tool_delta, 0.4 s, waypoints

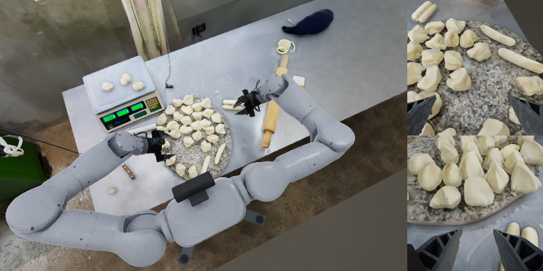R 157 944 402, -64 76 -12, -19 0 98, 34. L -155 910 207, 64 75 17, 25 1 -97, 81. Camera 1044, -1 96 27, 100 1 0

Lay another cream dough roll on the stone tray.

R443575465479499525501 L505619547467501535502
